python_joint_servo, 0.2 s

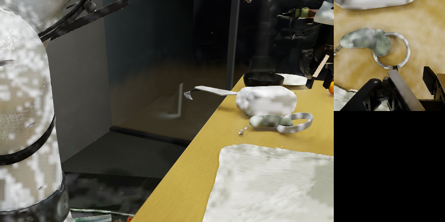R joints 30 29 2 -90 10 124 112, 400 -592 155, 21 1 -98, 5 -100 0, 42. Camera -327 -229 344, 93 5 -35, 5 -100 0
arm.servo_j([0.516, 0.499, 0.031, -1.572, 0.182, 2.161, 1.954])
arm.gripper.move(0.042)

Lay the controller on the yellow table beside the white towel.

arm.servo_j([0.514, 0.472, 0.031, -1.616, 0.183, 2.175, 1.947])
